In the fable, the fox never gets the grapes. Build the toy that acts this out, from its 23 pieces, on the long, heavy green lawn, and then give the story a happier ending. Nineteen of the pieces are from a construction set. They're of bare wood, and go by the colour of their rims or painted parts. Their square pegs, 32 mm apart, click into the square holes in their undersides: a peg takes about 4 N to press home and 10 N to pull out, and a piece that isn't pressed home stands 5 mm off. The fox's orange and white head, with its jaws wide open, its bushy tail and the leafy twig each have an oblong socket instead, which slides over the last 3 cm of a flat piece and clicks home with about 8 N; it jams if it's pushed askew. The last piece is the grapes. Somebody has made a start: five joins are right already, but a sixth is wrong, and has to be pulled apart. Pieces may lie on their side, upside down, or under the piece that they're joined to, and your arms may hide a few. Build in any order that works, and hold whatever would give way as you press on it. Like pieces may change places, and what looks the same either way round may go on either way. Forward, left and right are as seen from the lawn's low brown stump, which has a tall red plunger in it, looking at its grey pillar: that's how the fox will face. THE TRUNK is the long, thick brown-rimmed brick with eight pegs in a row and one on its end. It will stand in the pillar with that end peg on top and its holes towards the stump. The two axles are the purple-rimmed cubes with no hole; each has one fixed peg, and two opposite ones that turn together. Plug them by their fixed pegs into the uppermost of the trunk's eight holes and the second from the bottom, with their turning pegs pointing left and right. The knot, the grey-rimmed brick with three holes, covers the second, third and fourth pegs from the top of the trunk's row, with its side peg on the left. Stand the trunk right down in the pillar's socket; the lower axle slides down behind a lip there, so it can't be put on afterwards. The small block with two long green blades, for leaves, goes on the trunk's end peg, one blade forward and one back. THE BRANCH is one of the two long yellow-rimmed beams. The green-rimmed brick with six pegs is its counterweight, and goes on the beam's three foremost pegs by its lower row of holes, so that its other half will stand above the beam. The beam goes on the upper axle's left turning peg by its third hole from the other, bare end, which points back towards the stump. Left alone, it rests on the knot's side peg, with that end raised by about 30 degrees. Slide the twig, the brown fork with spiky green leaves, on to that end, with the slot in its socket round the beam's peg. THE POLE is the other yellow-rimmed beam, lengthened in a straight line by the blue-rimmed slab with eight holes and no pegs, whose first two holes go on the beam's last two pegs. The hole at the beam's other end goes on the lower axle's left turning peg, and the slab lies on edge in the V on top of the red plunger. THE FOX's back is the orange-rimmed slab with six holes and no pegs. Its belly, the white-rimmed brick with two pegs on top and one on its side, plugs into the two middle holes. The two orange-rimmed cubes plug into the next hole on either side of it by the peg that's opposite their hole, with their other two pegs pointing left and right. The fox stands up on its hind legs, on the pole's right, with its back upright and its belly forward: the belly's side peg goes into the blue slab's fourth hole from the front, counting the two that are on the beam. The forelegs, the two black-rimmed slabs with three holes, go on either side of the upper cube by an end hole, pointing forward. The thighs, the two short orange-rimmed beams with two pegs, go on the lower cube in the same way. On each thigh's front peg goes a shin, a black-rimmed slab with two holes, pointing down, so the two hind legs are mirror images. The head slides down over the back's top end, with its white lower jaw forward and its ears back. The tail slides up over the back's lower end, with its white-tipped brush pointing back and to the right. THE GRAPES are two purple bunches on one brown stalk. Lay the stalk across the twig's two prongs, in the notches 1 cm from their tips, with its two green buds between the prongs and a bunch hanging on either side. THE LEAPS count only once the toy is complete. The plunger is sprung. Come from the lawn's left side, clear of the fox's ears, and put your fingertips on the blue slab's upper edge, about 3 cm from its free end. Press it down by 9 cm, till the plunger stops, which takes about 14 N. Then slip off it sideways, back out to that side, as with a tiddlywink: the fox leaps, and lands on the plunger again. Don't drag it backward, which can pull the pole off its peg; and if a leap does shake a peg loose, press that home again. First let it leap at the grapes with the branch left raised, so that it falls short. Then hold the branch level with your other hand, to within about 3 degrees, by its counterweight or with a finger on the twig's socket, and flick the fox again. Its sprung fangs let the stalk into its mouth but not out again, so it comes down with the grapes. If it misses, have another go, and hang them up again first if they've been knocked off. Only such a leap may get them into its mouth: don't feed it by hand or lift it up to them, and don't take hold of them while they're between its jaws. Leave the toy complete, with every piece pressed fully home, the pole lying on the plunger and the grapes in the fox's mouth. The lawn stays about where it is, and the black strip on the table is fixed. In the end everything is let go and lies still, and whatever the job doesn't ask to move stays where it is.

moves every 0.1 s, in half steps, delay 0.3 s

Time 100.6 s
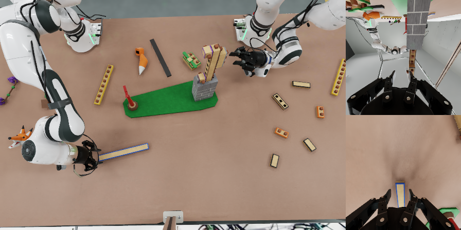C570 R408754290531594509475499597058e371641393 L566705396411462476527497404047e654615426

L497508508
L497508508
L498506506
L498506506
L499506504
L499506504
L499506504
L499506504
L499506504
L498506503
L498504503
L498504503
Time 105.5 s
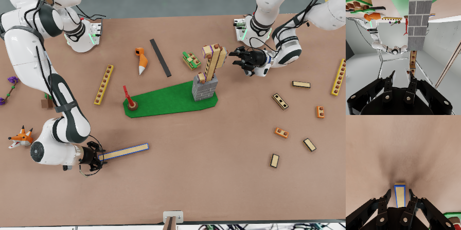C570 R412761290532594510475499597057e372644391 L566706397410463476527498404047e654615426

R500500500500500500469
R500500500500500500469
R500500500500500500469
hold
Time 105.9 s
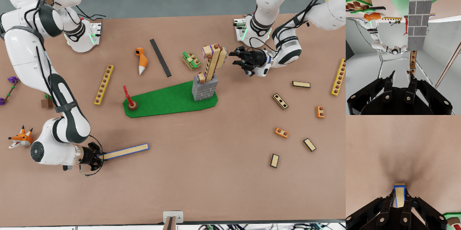C570 R412761290532594510475499597031e372644391 L566706397410463476527498404047e654615426

hold
hold
hold
hold
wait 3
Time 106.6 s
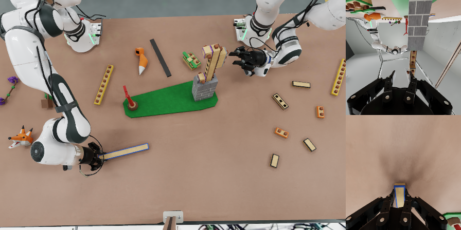C570 R411761290532594510475499597031e372644391 L566706397410463476527498404047e654615426

R499480502
R499460502
R500428510500498500490
R500400523501494498490
R502372551503490500490
R498358576503484500490
R495354601503480502490
R492354614503478502490
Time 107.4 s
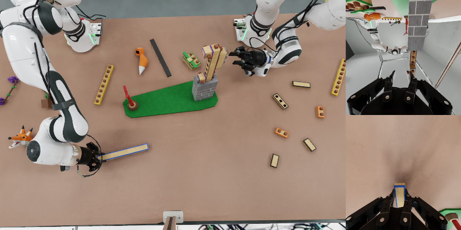C570 R412754289532594508474500597031e372641393 L566706397410463476527498404047e654615426

R490396597503482502490
R488402600503482502490
R488402603502480504490
R491390613502476504490
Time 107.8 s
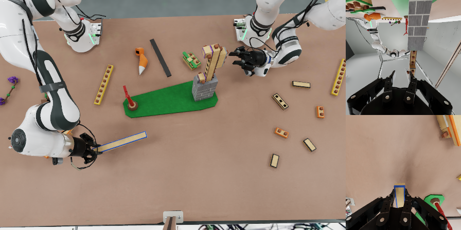C570 R414733296533594510467501594031e371627401 L566706397410463476527498404047e654615426

R490376620502474504490
R491380636501470506490
R487390648501466506490
R484428648500466507490
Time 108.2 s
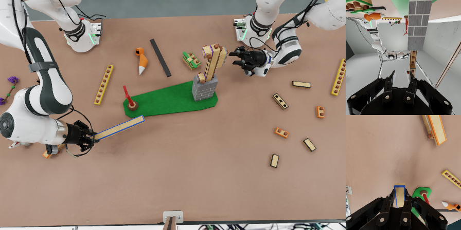C570 R414718307533594514459501591031e370616411 L566706397410463476527498404047e654615426

R481460643500468507490
R480484634498470509490
R480498630500470510490
R482500628498470509490
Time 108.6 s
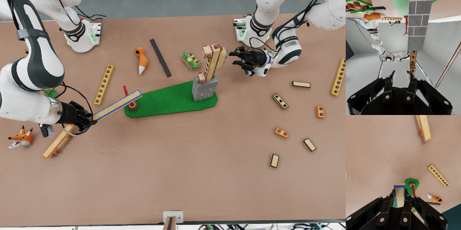C570 R416702323532593518446502584031e368606424 L566706397410463476527498404047e654615426

R483498627498468509490
R480496600498476509490
R479492599497476510490
R478492603497474510490
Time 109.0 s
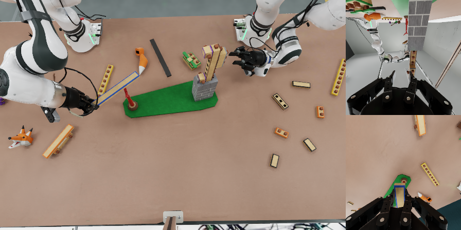C570 R416701338529593523435502576031e367600435 L566706397410463476527498404047e654615426

R478492616497472510490
R480494597496478509490
R478494600496476509490
R477494605496474509490
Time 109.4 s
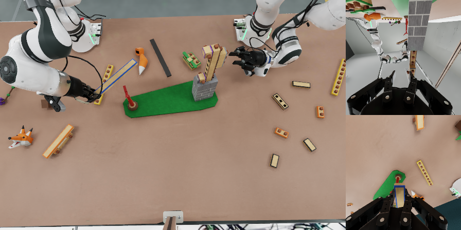C570 R417700350527593525427502569031e366597443 L566706397410463476527498404047e654615426

R477494615496472509490
R477496595497478510490
R477504598496476509490
R475512601496474509490
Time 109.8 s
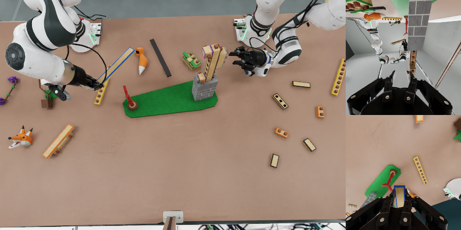C570 R417700360524593527422502562031e366596451 L566706397410463476527498404047e654615426

R476520609496472509490
R475516586496478509490
R476532579496480509490
R478548573494482508490
